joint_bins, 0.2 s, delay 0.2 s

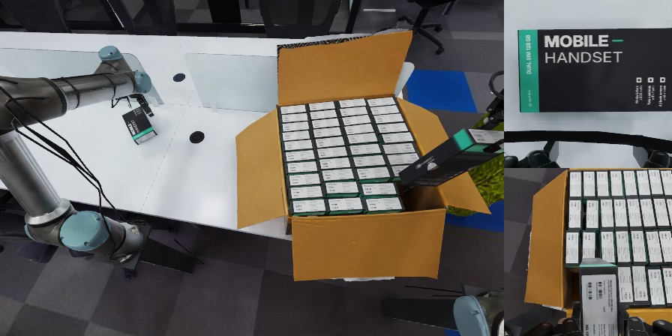R joints 100 -107 90 -72 -76 87, 308 -370 439, -5 24 -97, 97 22 0, 41. L joints 90 -63 98 -124 -90 46, 613 756 73, 0 -1 -100, 72 69 0, 82. Camera -62 20 879, 46 18 -87, 19 -98 -10

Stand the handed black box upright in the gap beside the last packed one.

128 128 128 128 128 128 3 128 128 128 128 128 128 238
